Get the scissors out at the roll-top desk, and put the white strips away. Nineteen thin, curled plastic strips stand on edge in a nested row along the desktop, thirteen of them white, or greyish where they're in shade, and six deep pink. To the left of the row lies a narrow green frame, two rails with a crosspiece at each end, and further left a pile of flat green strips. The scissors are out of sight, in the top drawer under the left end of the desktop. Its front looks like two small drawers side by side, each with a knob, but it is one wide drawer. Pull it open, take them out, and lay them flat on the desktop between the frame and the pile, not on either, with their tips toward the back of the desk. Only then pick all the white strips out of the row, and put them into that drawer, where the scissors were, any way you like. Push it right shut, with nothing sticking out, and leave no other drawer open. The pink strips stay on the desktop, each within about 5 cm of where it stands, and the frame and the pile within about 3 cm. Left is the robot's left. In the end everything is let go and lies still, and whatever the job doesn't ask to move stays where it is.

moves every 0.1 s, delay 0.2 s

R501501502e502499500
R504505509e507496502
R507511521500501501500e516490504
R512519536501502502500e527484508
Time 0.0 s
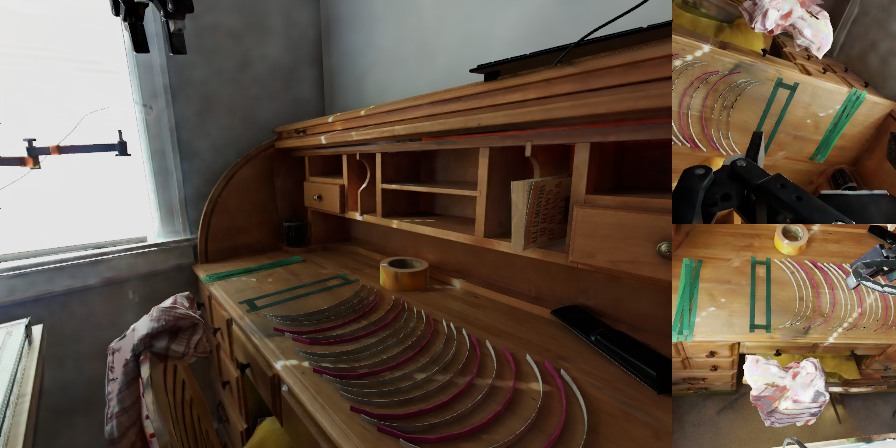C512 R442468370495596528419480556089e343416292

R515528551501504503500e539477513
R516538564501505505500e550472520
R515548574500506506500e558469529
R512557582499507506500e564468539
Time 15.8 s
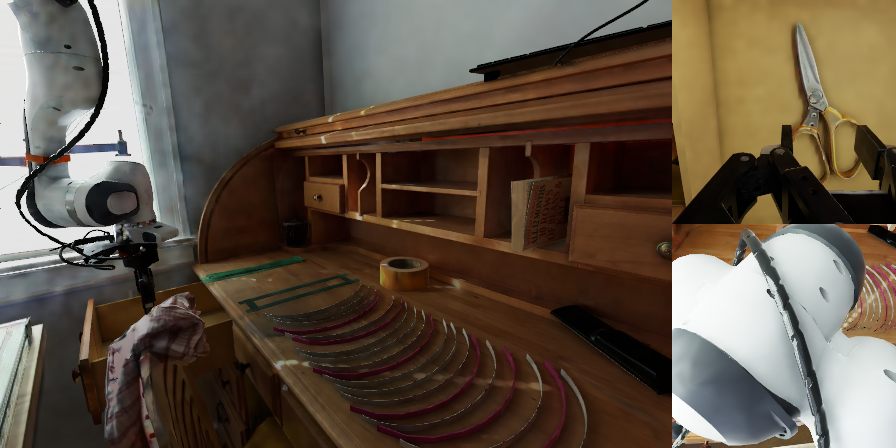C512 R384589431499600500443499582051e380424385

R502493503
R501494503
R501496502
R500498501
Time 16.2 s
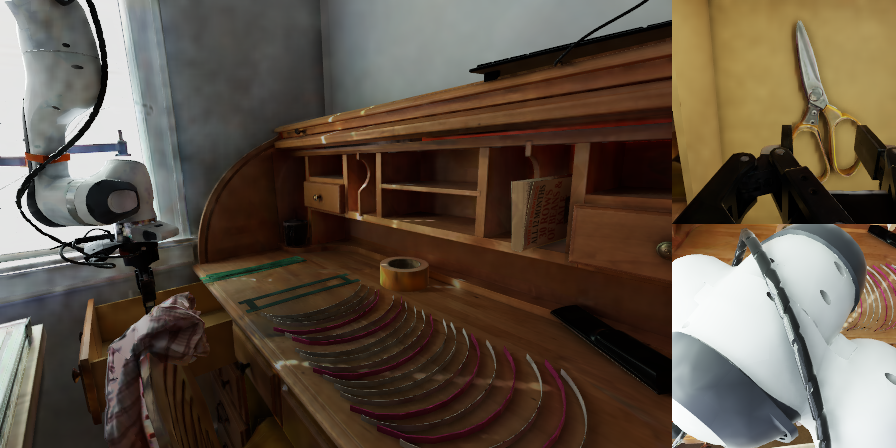C512 R384588432500600500443500582051e379423385

hold
hold
hold
hold
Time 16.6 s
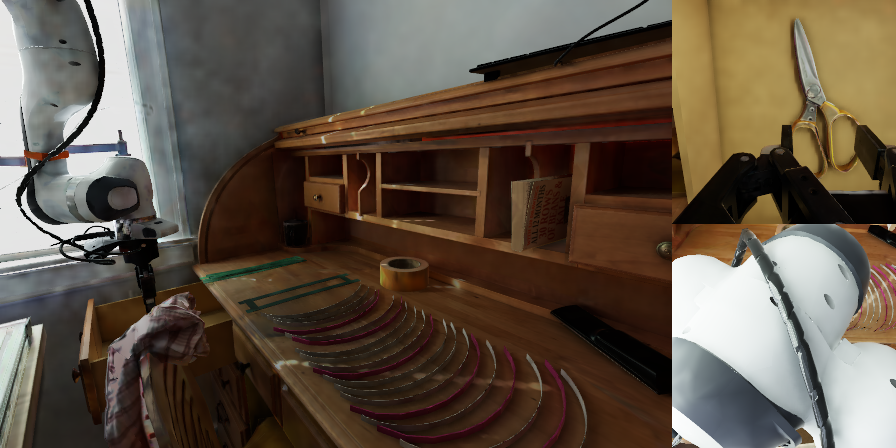C512 R384587432500600500443500582051e378423385

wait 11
R499516501500496500500
R498530503500492500500
R497540506500488500500
R498537510501489500500
R499536512502490500500
R500531513503491500500
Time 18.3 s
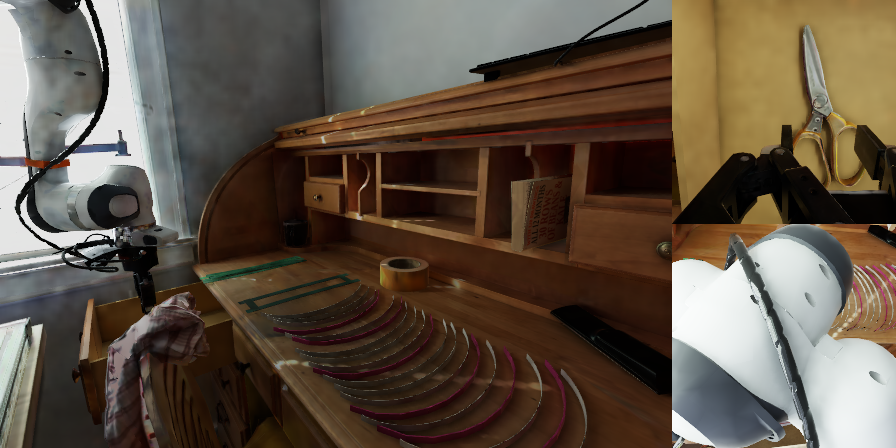C512 R383592431500600498438502579051e378426388

R500527513503491501500
R499523513503492501500
R500520512503493501500
R500517512503494501500
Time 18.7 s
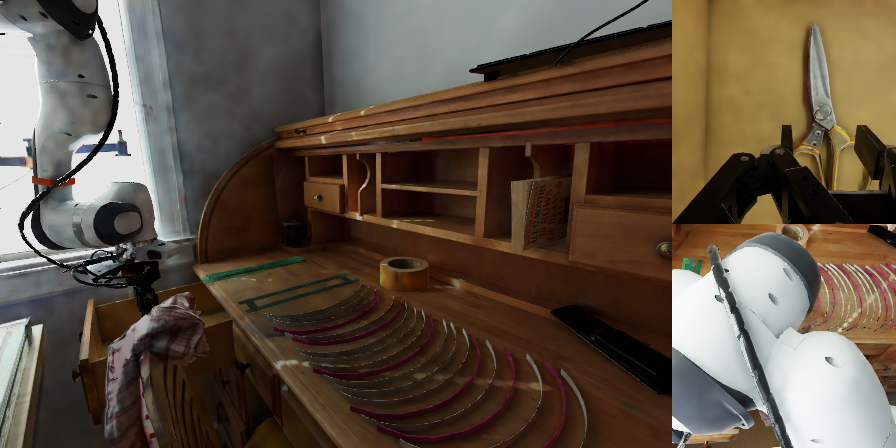C512 R383601431501600497433503574051e378434394

R499515511503494501500
R499513511503494501500
R499513510503494501500
R499512510503495501500
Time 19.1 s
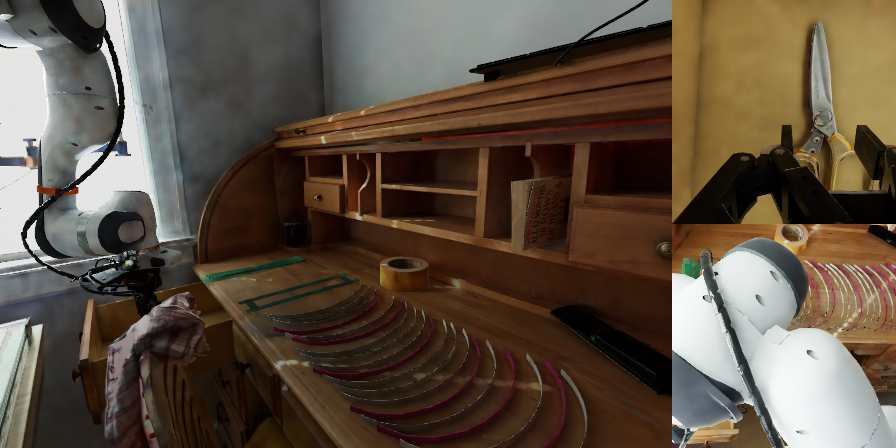C512 R383605432501600497430503571051e378438397

R500509510503496501500
R500506509503497501500
R500504509503497501500
R500502509503498501500
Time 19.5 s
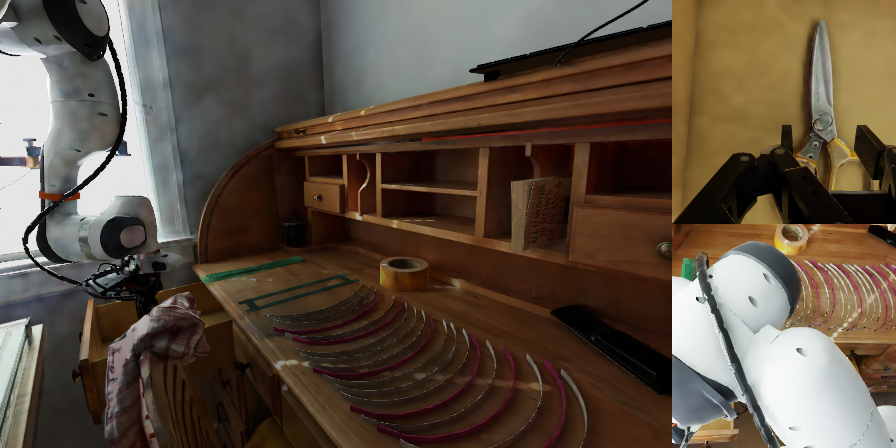C512 R383608432501600497428503569051e379440399

R500502509503498501500
R500502508503498501500
R500502506503498501500
R500502504
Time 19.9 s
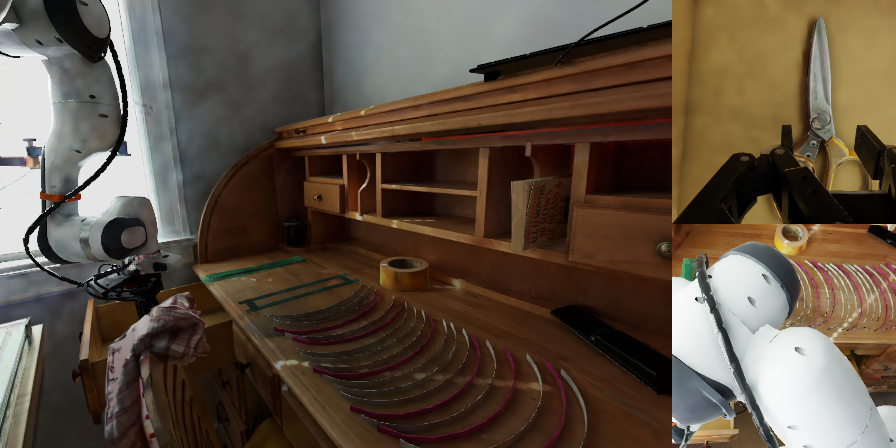C512 R383608433501600498427502568051e379441399

R500501502
hold
hold
hold
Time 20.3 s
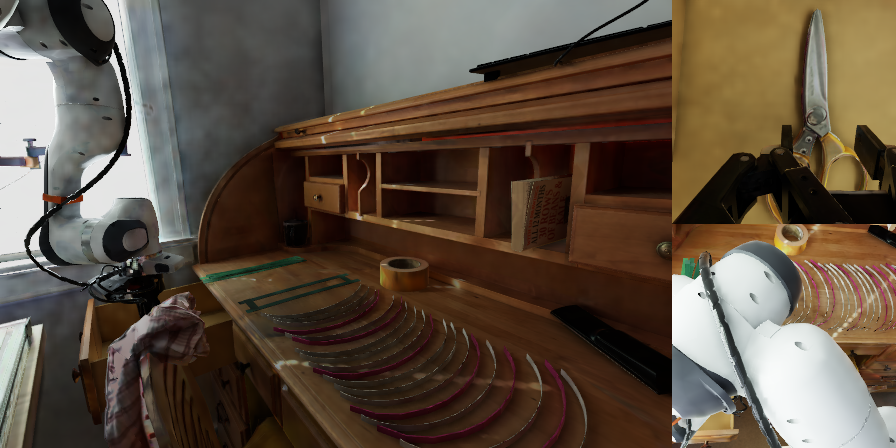C512 R383609434500600500426500567051e380442399

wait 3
R500509499
R500519499
R500527499
R500531500
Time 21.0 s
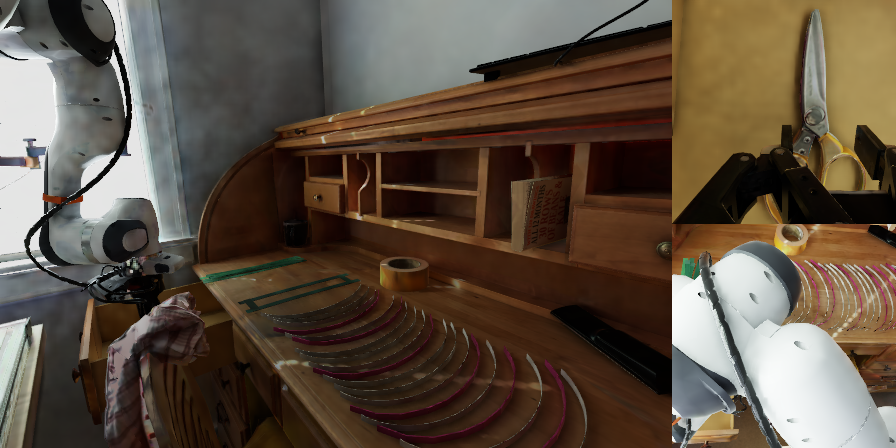C512 R383609435500600500426500567051e380442400

R500530501
R500525502
R500520503
R500515503
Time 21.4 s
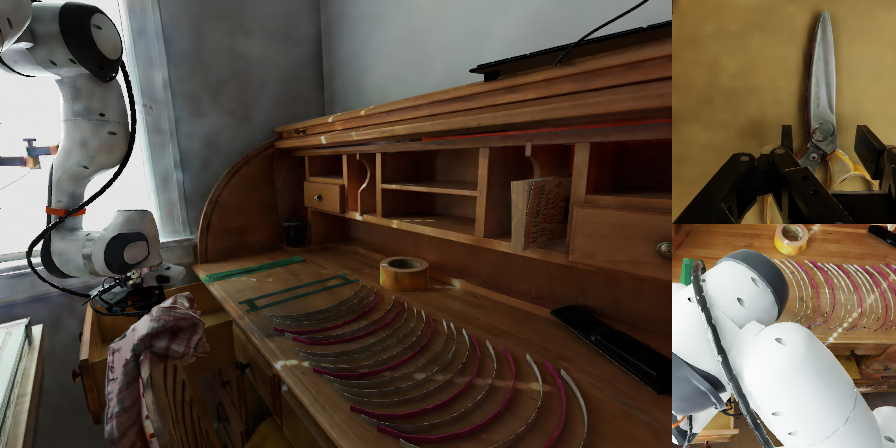C512 R383616434500600500426500567051e380448403

R500511503
R500509503
R500508502
R500508502
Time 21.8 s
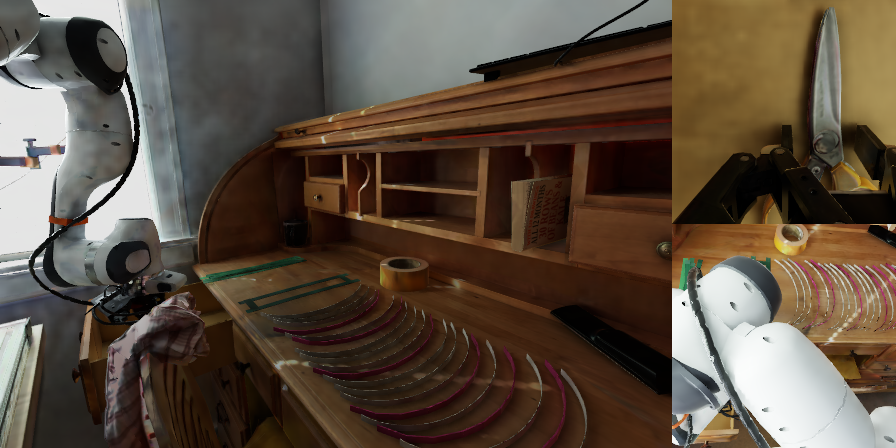C512 R383621434500600500426500567051e380453405

R500508501
R500509501
R500510501
R500510501
R500510501
R500510501
R500510501
R500510501
R500510501
R500510501
R500510501
R500499501
R500489501
R500489501
R500490501
R500491500500500500486
R500492498499500500486
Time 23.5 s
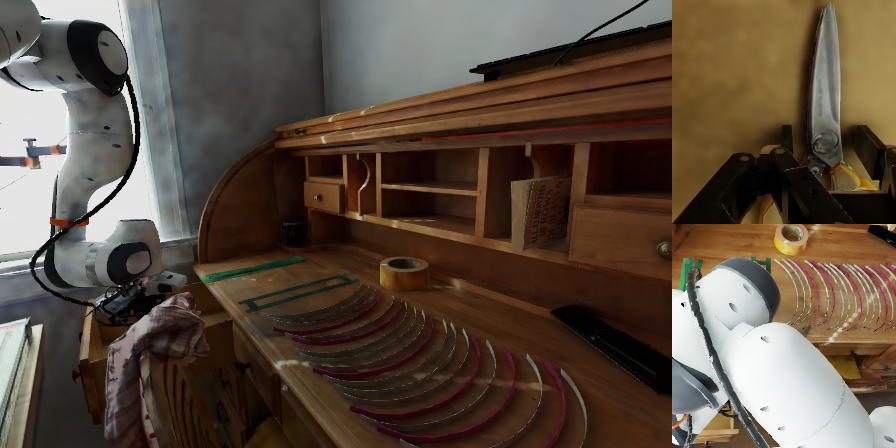C512 R383621435500600500426500567051e380453405

R500493498499500500460
R500493498499500500462
R500493498499500500464
R500494496499500500471
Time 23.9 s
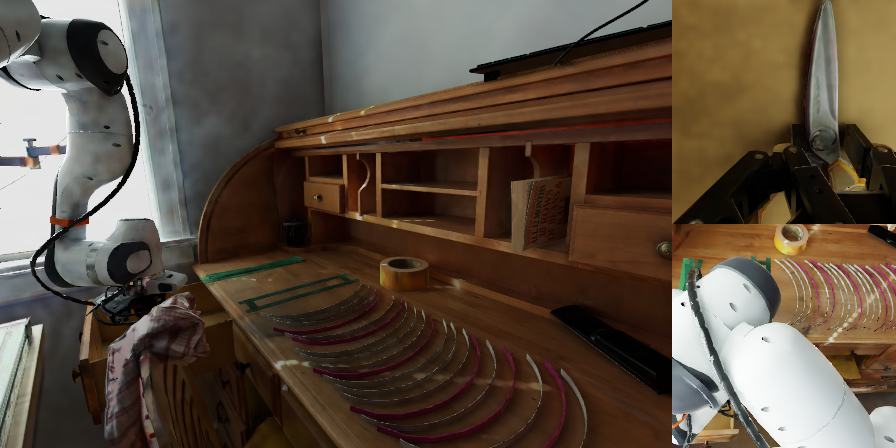C512 R383621435500600501426500567033e380453405

R500495495499500500476
R500496496499500500476
R500484497499498500476
R500473498499496500490
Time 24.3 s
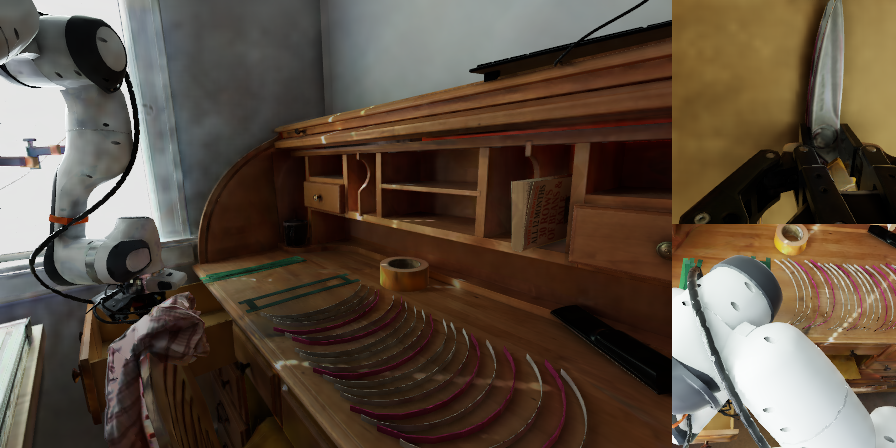C512 R383619435500600501426500567025e380451404

R499463499499488500490
R499457498500481500490
R501466498500484500490
R503478497500490499490
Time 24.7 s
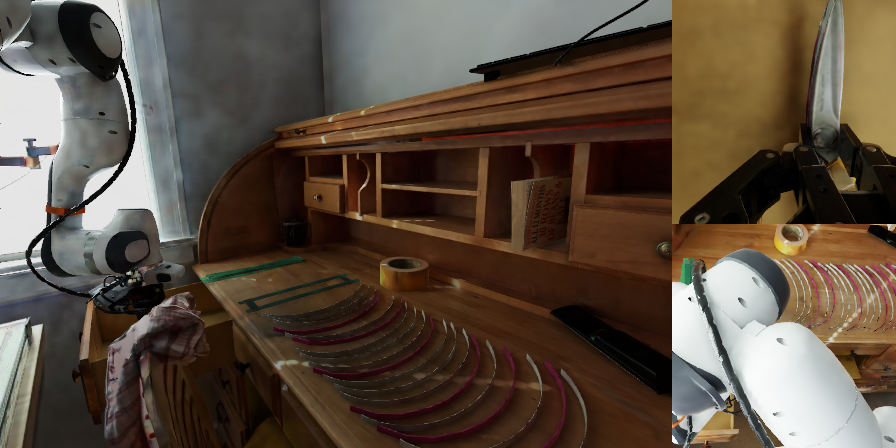C512 R382613435500600500422500562025e380446402

R504490497500496499490
R504498498
R504502499
R504503501
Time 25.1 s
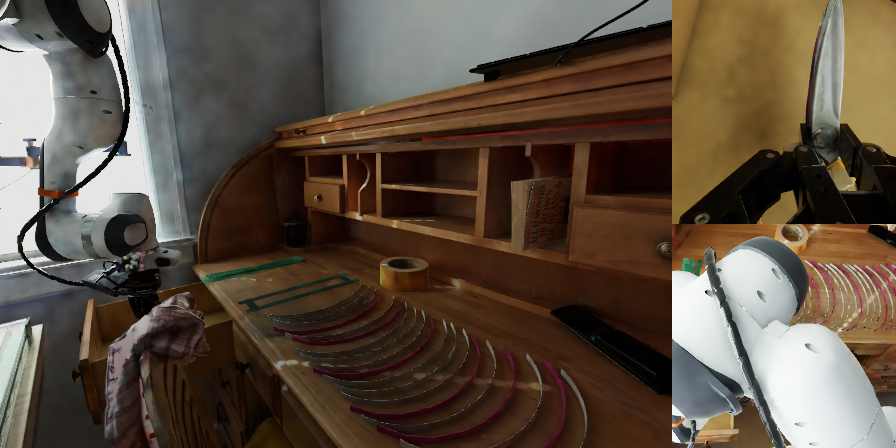C512 R381606434499600500416500554025e380439398

R503503502
R502503503
R500502503
R499502503
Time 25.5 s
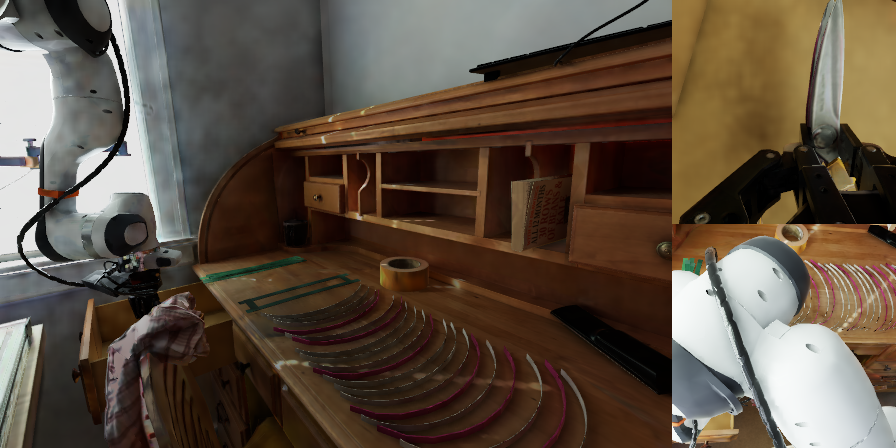C512 R382606433500600500415500553025e381439398

R499502503
R499502503
R500503503
R500503503
R500503502
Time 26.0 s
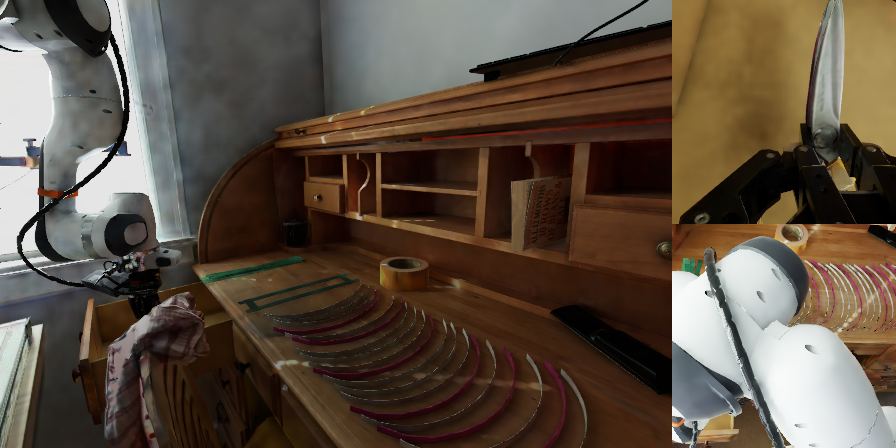C512 R382606433500600500415500553025e380439398

R500503501
R500502501
hold
hold
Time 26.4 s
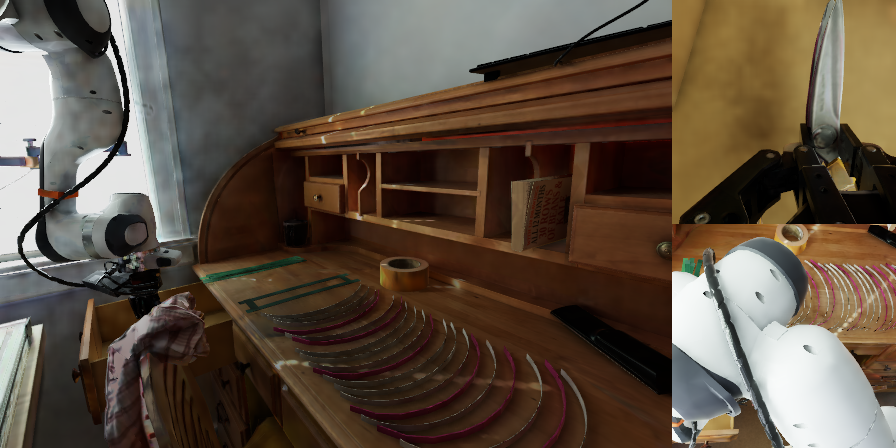C512 R382606434500600500415500553025e380439398

hold
hold
hold
R500488499500492500490
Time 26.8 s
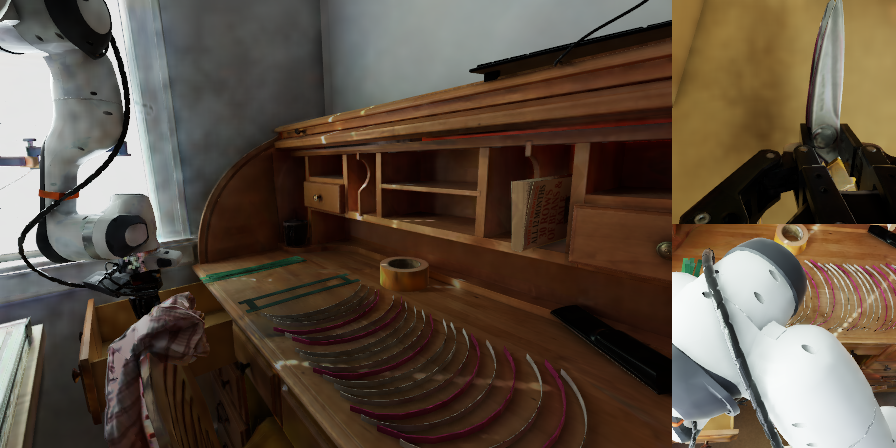C512 R382606434500600500415500553025e380439398

R500476497500484500490
R501464496500476500490
R503454493499473500490
R505447488498471500490
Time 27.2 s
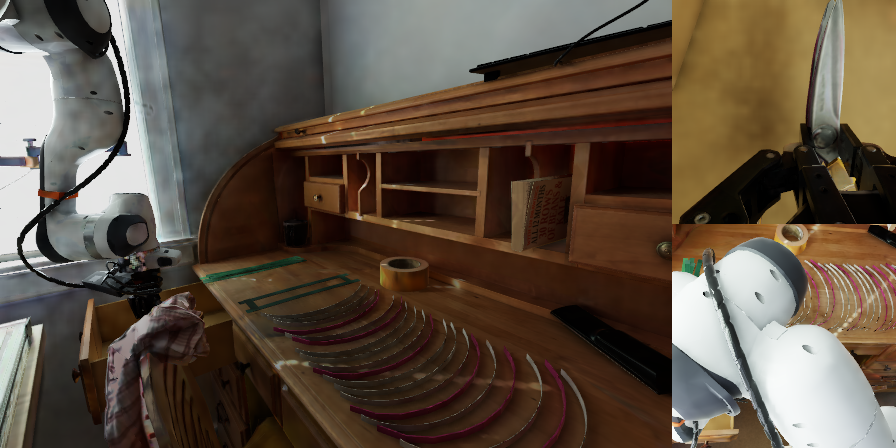C512 R382605435500600501411500546025e380438397

R507444484497471500490
R509444481497471500490
R509444480497470501490
R508445480497470501490
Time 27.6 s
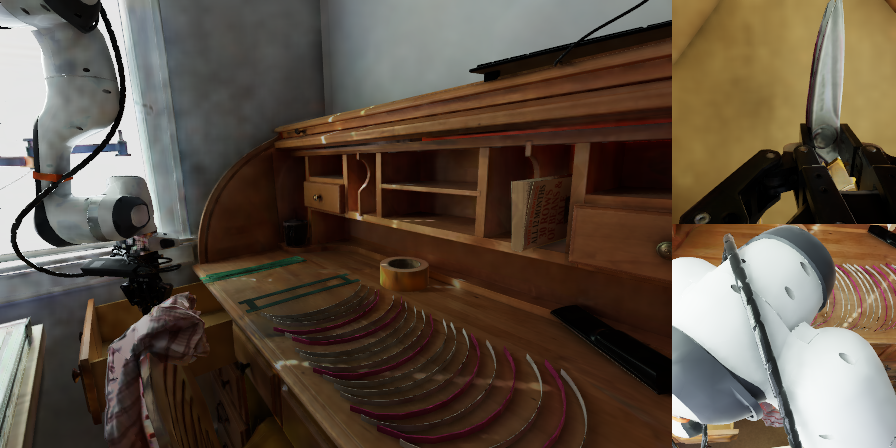C512 R382595436501600502402500521025e382430391

R509446480498470501490
R512447481498470500490
R514448481498470499490
R518450483498469499490
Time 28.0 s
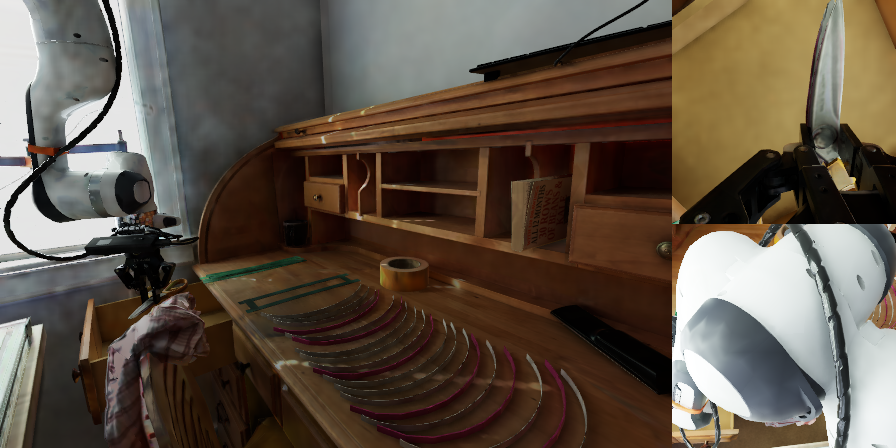C512 R384583434499600502400499493025e386420381

R522452485498469499490
R528457488498470499490
R532462491498470499490
R535469494498470499490
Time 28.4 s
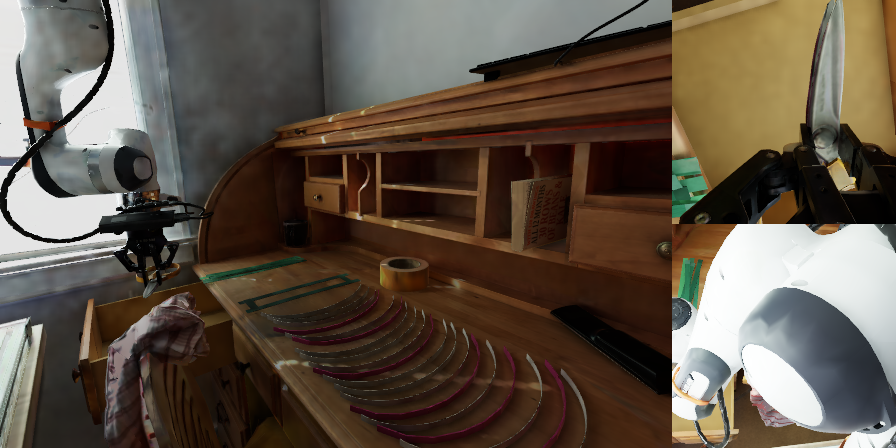C512 R389571434499600502407500464025e389413370

R536475497498470499490
R537482501498470499490
R538486506498470500490
R538491508498471500490
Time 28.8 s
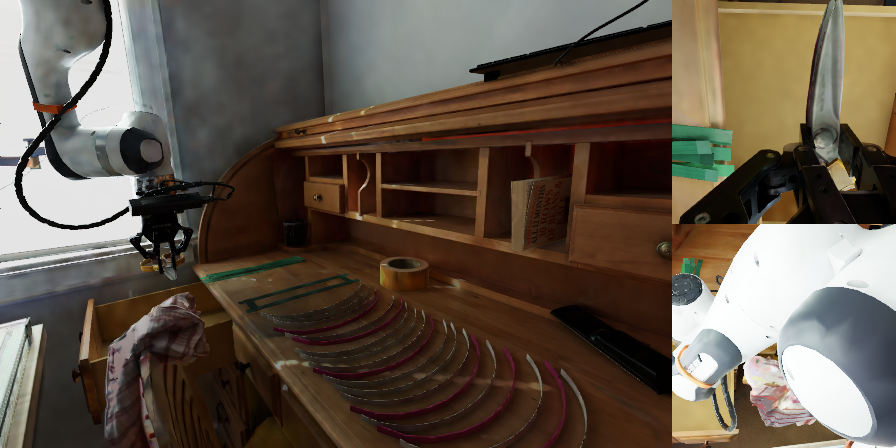C512 R399564434500600502421501439025e391410363

R538494511498471500490
R537498512498470501490
R537501513497470501490
R538503514497470501490
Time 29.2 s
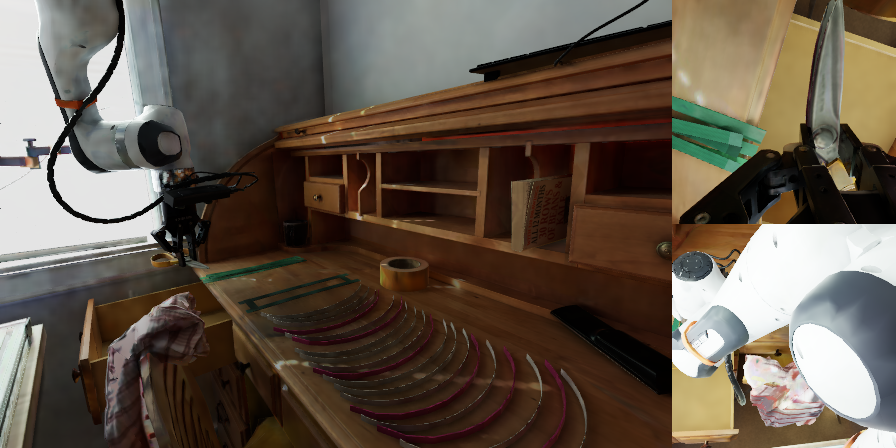C512 R410561437501600502441502420025e394410362

R538504515497470501490
R538504516498469501490
R538503516498469501490
R539503516498469501490
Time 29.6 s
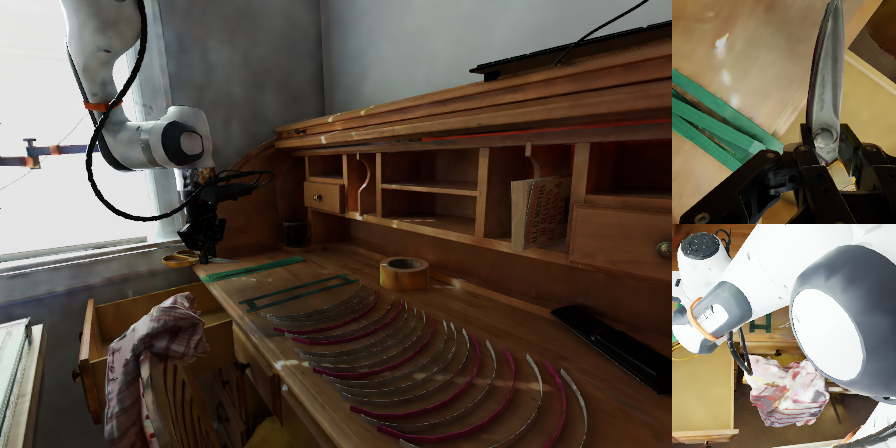C512 R421562441501600502465502406025e399413364

R539502515498469501490
R539502516498470501490
R539502516498470501490
R539502516498470501490
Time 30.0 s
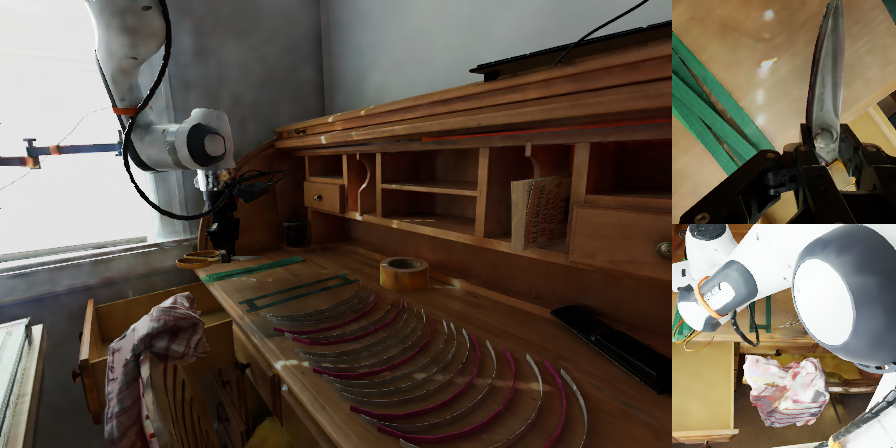C512 R432563446501600502494502400025e406416366

R539501516498469501490
R539501517498469501490
R539501517498469501490
R538504517498470501490
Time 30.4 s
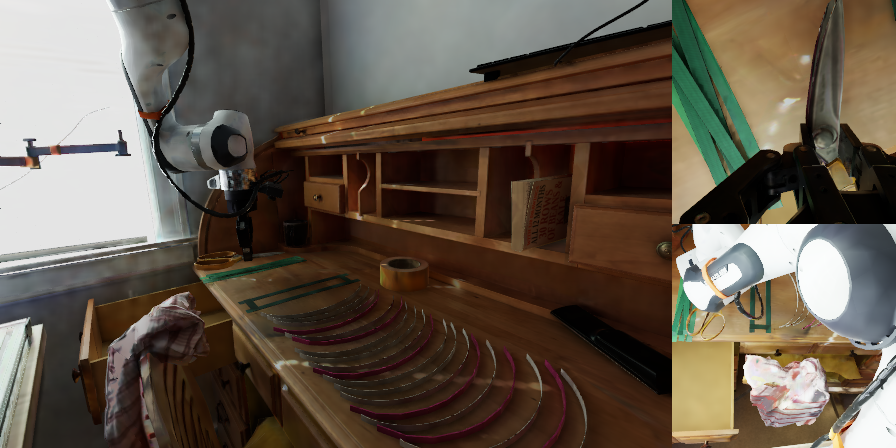C512 R444564451501600501526501403025e413421368

R538506517498470502490
R533515515498476502490
R528521513498482502490
R519518509499488502490
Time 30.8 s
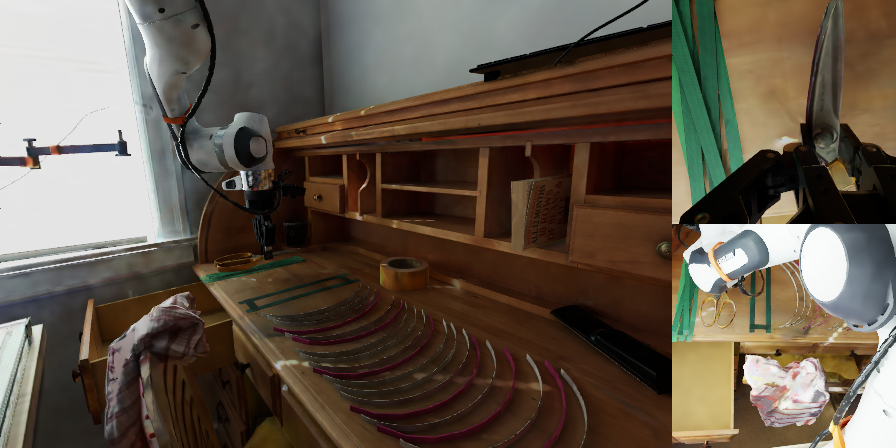C512 R453565455502600501549500413025e418426369

R512520506499492502490
R508517503499495501490
R507515502499497501490
R506513502
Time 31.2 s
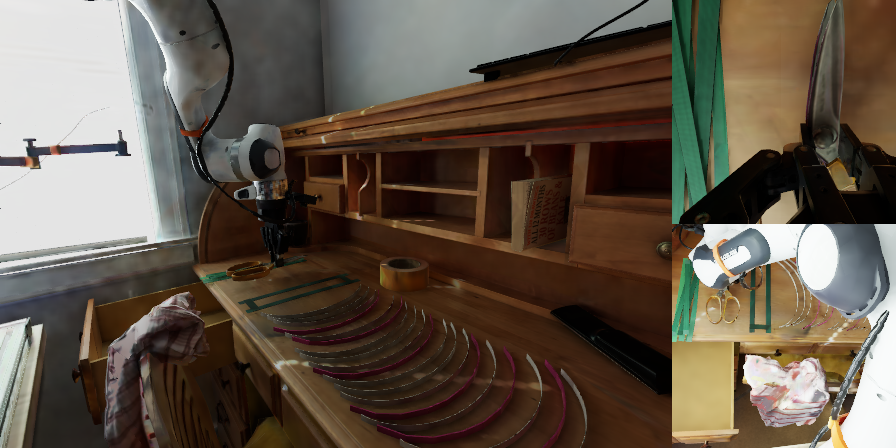C512 R458572457500600501558500418025e424433372

R507508502
R506506503
R506505503
R506506503
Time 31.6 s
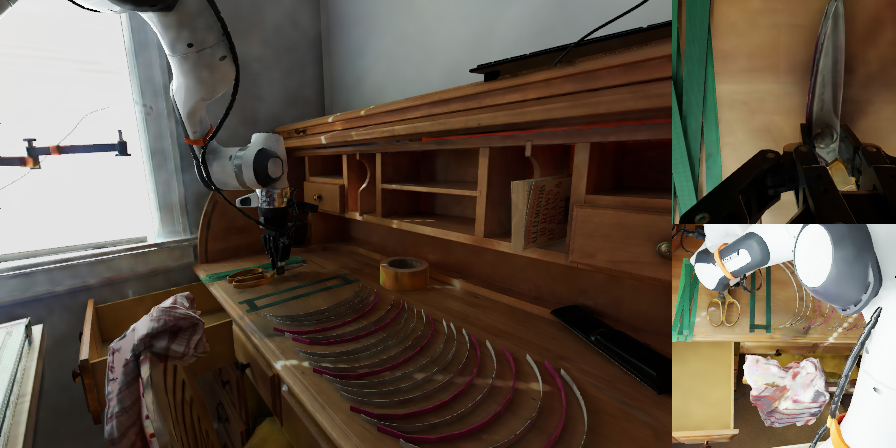C512 R458576457499600500558500418025e426436373

R506507503
R505508504
R505505504
R505502504
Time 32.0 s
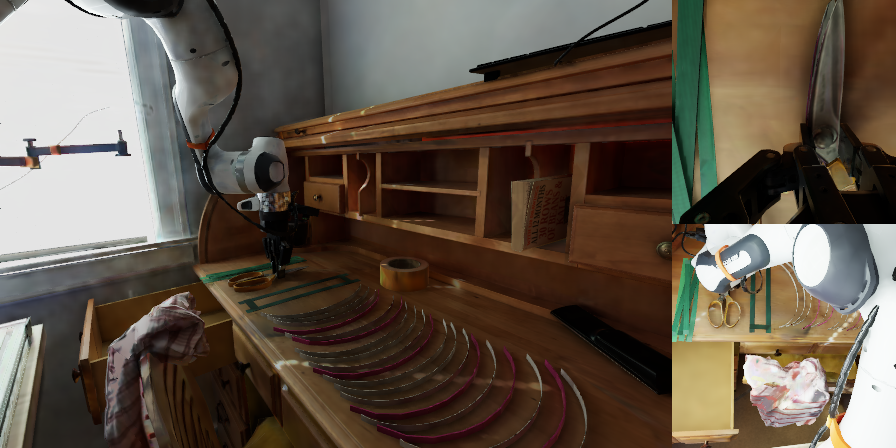C512 R458579456499600499558500419025e427437374

R505501504
R505501504
R504501503
R503501502
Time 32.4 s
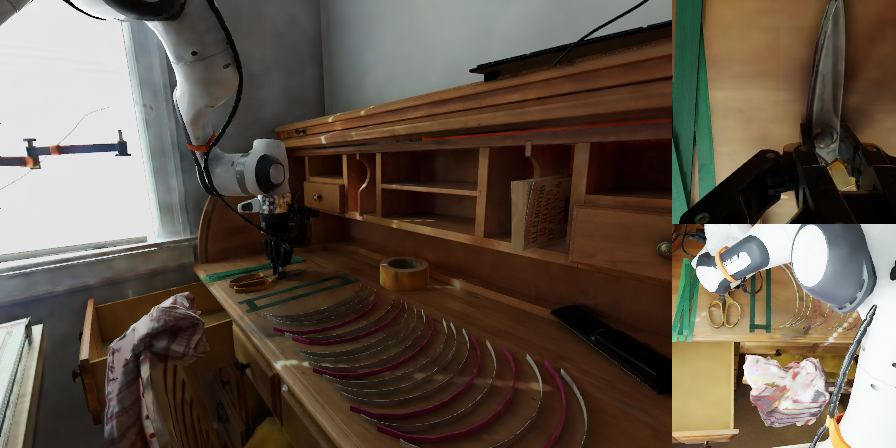C512 R459580457499600499559500419025e427438374

R502500501
hold
hold
hold
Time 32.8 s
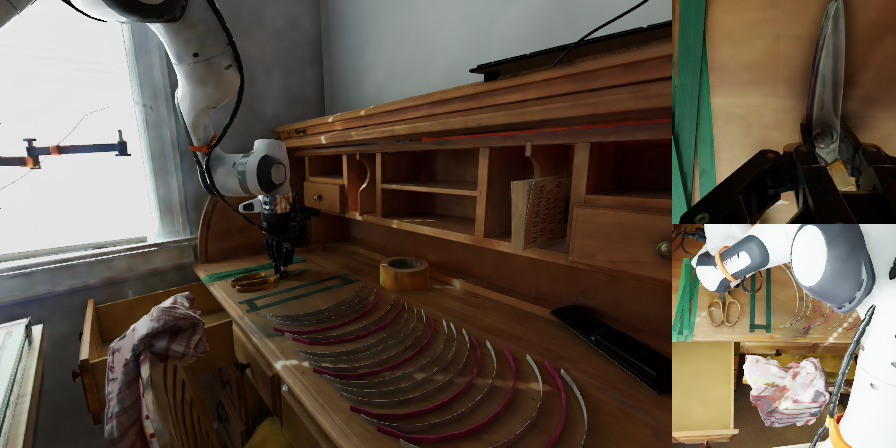C512 R460580458500600500559500419025e427439374

hold
R499500499500500500522
R499499499500500500522
R499498499500500500522
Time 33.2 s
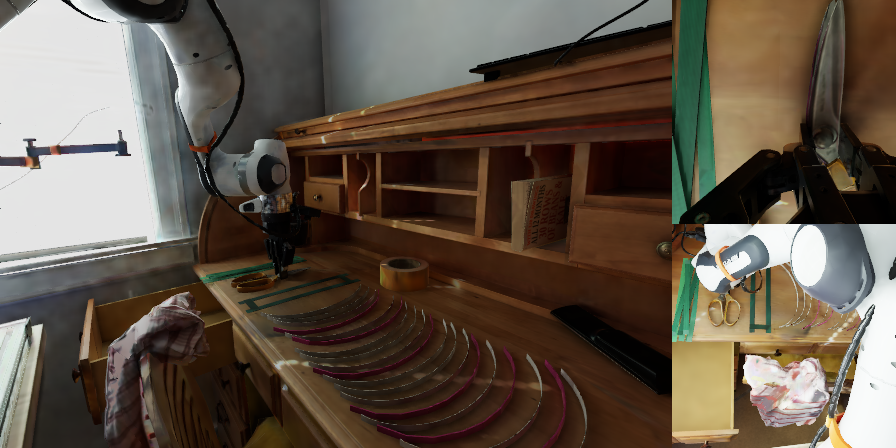C512 R460580458500600500559500420025e427439374

R499497499500500500514
R499480500500505500505
R499464500500510500500
R498459495500518500500
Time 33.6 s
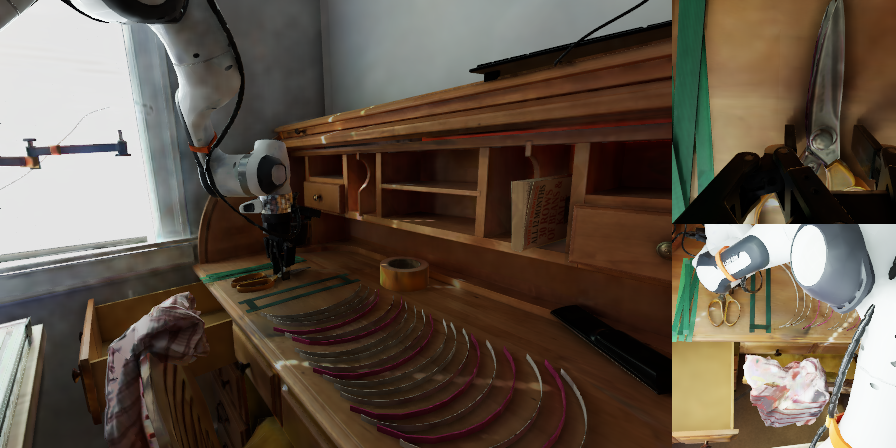C512 R460580458500600500560500420047e427438374

R496458489499525501500
R493463480498528501500
R490469473497530502500
R491475468497531502500
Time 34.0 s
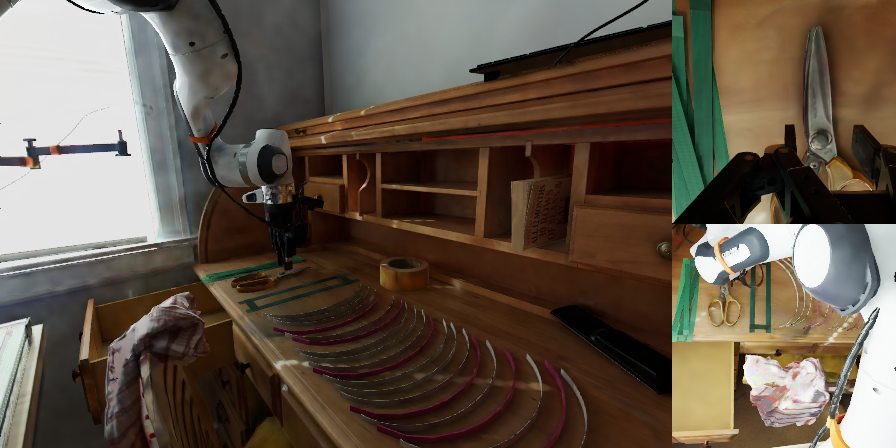C512 R462573460501600503547502412047e425435373

R492479465496532502500
R494482464497532502500
R494485465497532501500
R495487466498531501500
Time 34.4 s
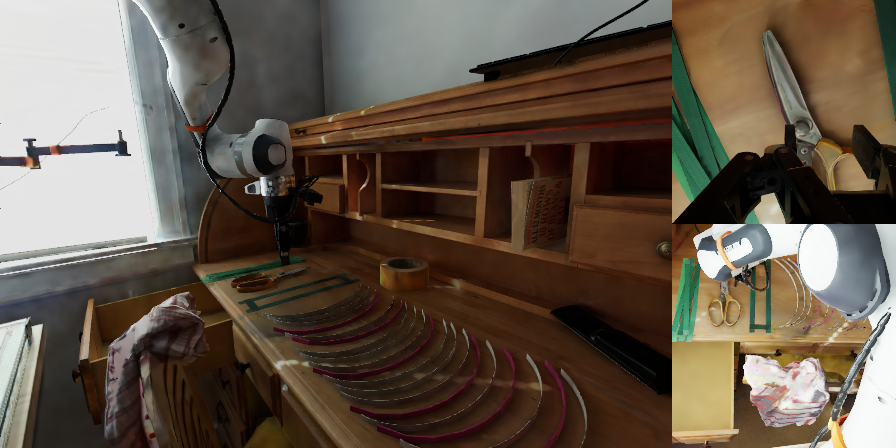C512 R463568455500600502521502402047e423430370

R495488467498531501500
R496488469499532501500
R496489470499532500500
R497489470500532500500
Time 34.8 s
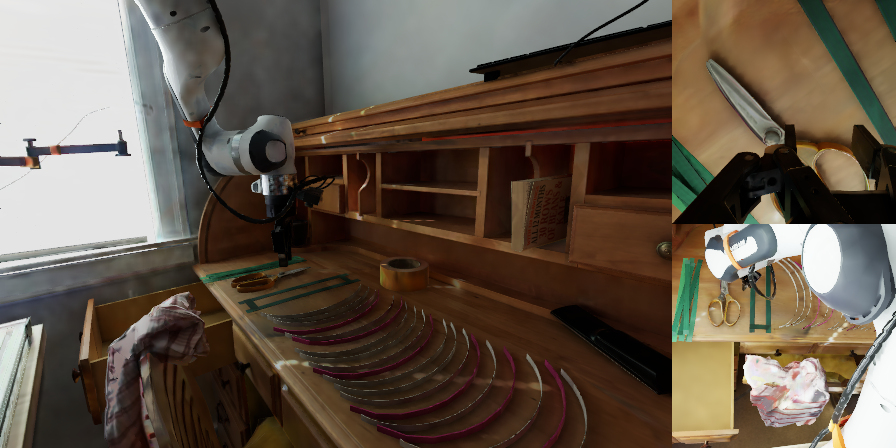C512 R465567448500600500492500400047e421427369

R497489471500532500500
R497489471500532500500
R497489471500532500500
R498490472500532501500
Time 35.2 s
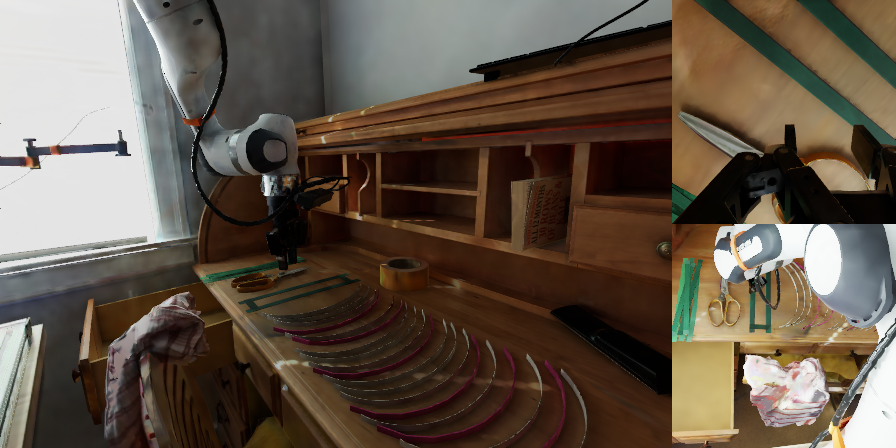C512 R468567441500600500464500407047e419425367

R498490473500532501500
R499490473500532501519
R499490474500532501519
R499491474500532500517
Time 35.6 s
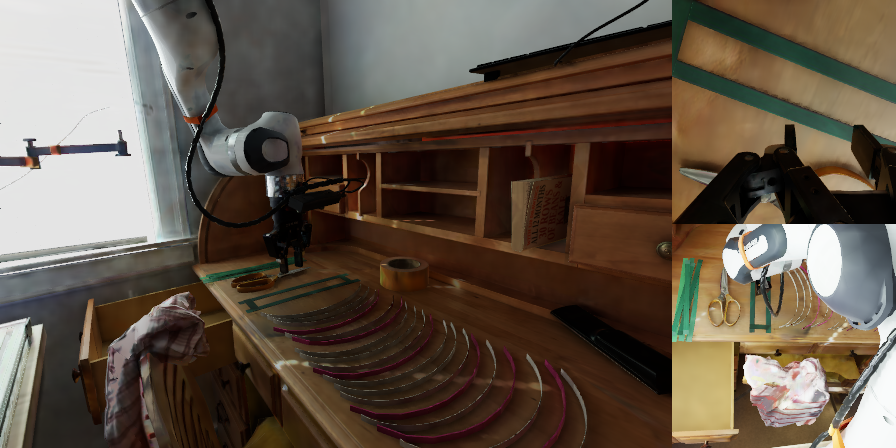C512 R471567435500600500438500421048e418424366

R499491475500531500507
R499491475500531501500
R499492476501532501500
R500492476501532501500
